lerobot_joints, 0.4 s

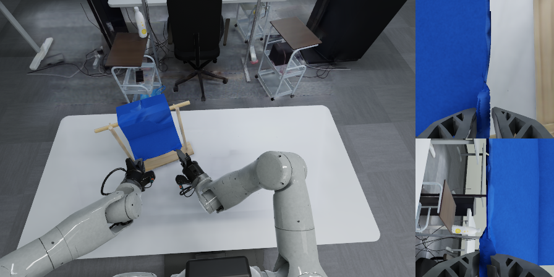R joints -163 88 126 -110 64 30 -72, 483 116 229, 83 55 -4, 5 1 100, 9. L joints 99 24 -82 -139 -46 39 15, 436 269 238, 82 0 -58, -57 -19 -80, 9. Camera 102 16 1033, 47 -3 -88, -6 -100 0
{"right_j1.pos": -162.8, "right_j2.pos": 88.3, "right_j3.pos": 126.2, "right_j4.pos": -110.2, "right_j5.pos": 63.7, "right_j6.pos": 30.2, "right_j7.pos": -72.2, "right_grip.pos": 11, "left_j1.pos": 99.0, "left_j2.pos": 24.1, "left_j3.pos": -82.3, "left_j4.pos": -139.1, "left_j5.pos": -45.8, "left_j6.pos": 39.0, "left_j7.pos": 15.0, "left_grip.pos": 12}

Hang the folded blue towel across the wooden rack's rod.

{"right_j1.pos": -163.2, "right_j2.pos": 88.6, "right_j3.pos": 126.1, "right_j4.pos": -109.2, "right_j5.pos": 63.4, "right_j6.pos": 29.9, "right_j7.pos": -71.7, "right_grip.pos": 0, "left_j1.pos": 107.5, "left_j2.pos": 19.3, "left_j3.pos": -81.9, "left_j4.pos": -140.9, "left_j5.pos": -37.9, "left_j6.pos": 43.0, "left_j7.pos": 28.4, "left_grip.pos": 0}
